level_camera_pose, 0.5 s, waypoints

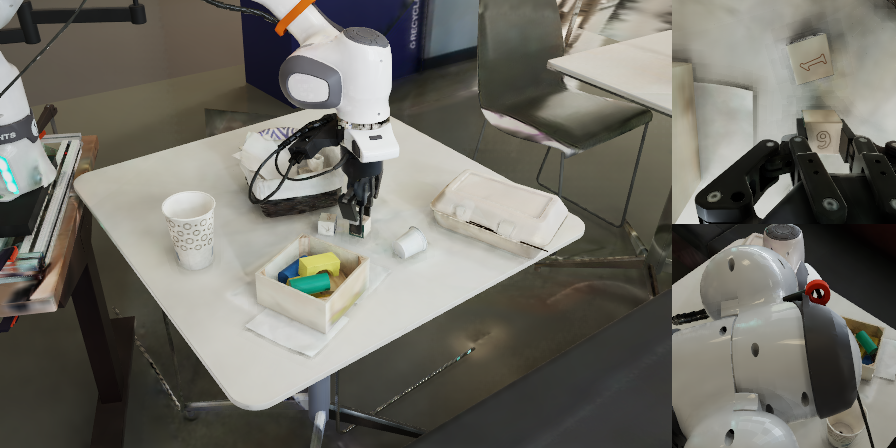R 50 652 954, 1 100 0, 46 0 89, 31. Camera 684, 0 57 82, 100 -1 0
R512663489501600500546500589031

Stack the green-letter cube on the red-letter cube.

R499637488500600500535500594000
